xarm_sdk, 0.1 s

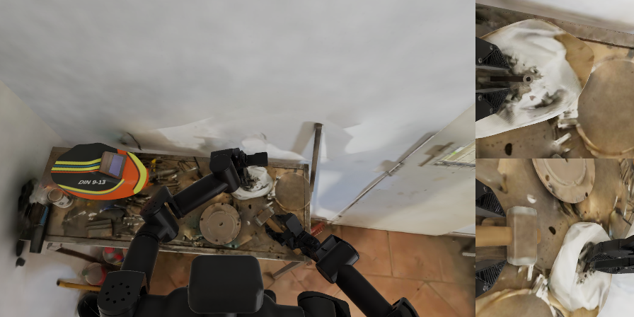R 347 -164 28, 48 50 -72, 72 -69 0, 54. L 523 -45 35, 3 -27 -96, -99 -11 0, 25. Camera 50 -25 1282, 41 2 -91, 7 -100 2
right.set_servo_cartesian([346.7, -163.7, 27.9, 179.6, -44.0, 46.6])
right.set_gripper_position(447)
left.set_servo_cartesian([522.6, -45.3, 34.8, -179.9, -15.9, -83.5])
left.set_gripper_position(204)

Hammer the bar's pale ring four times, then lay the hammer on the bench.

right.set_servo_cartesian([345.6, -162.0, 27.2, 180.2, -43.9, 46.3])
right.set_gripper_position(455)
left.set_servo_cartesian([522.4, -45.3, 34.7, -179.9, -15.9, -83.6])
left.set_gripper_position(218)
